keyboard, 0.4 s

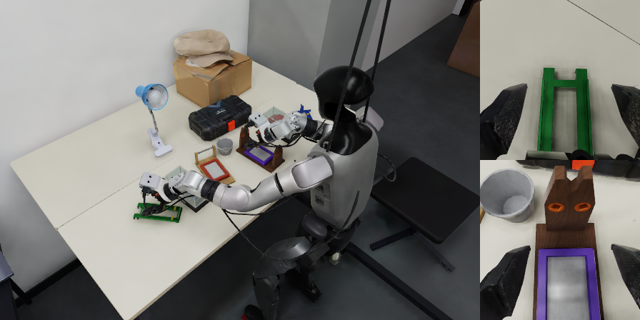R 50 903 1013, -51 71 48, 68 -1 74, 78. L -298 907 718, -78 62 10, 10 -3 99, 80. Camera 961, 0 71 71, 100 0 0

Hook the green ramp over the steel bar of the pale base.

L> x1
